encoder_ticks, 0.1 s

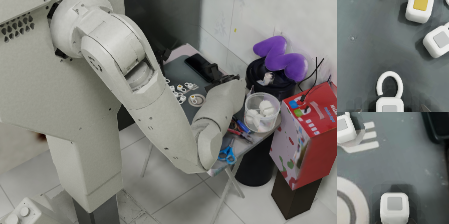R joints -16 -21 36 70 10 -18 47, 564 -42 23, 21 61 -76, 95 -32 0, 19. L joints 3 32 -29 -84 -5 25 44, 493 166 19, 26 -51 -82, -89 -46 1, 40. Torso joints -291. Base. Head 0 63. Camera -492 -886 1381, 47 48 -74, 72 -70 0
1868,1814,2457,2843,2157,1844,2585,19,2082,2417,1716,1093,1988,2329,2543,40,-291,0,0,2048,2048,2767

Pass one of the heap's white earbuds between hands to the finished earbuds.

1866,1819,2459,2831,2159,1848,2582,14,2083,2415,1715,1098,1987,2327,2541,41,-291,0,0,2048,2048,2768
